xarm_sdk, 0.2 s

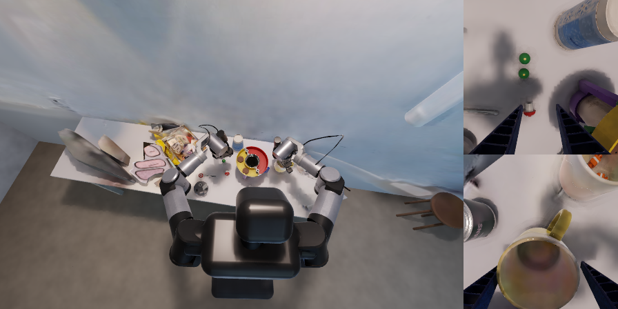R 462 -253 79, 13 -23 -96, -87 -49 0, 102. L 483 113 129, 20 -14 -97, 19 -96 18, 46. Camera -1 53 1270, 40 2 -92, 2 -100 -1
right.set_servo_cartesian([462.3, -252.6, 79.1, 179.7, -15.3, -60.3])
right.set_gripper_position(842)
left.set_servo_cartesian([482.8, 112.5, 129.5, 169.4, -9.4, 12.9])
left.set_gripper_position(380)

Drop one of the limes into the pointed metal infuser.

right.set_servo_cartesian([449.7, -242.6, 119.5, 182.6, -13.5, -61.9])
right.set_gripper_position(849)
left.set_servo_cartesian([485.7, 125.2, 81.6, 177.6, -13.5, 3.6])
left.set_gripper_position(381)
